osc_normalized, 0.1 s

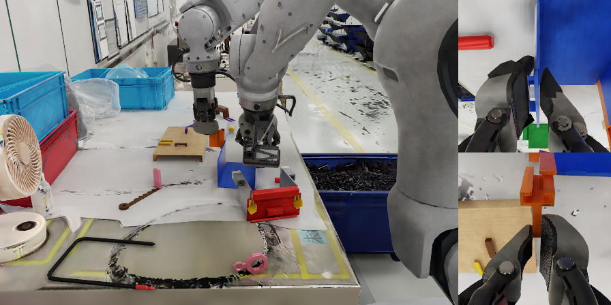R 482 -115 87, -6 -2 -100, 13 99 -3, 6. L 372 -10 55, -4 -28 -96, 99 -14 0, 3. Camera 447 791 400, -2 -93 -38, -100 2 0

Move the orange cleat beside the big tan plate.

[0.000, -0.001, 0.014, 0.000, 0.001, -0.004, 1.00, 0.000, 0.000, 0.000, 0.000, 0.000, 0.000, 1.00]
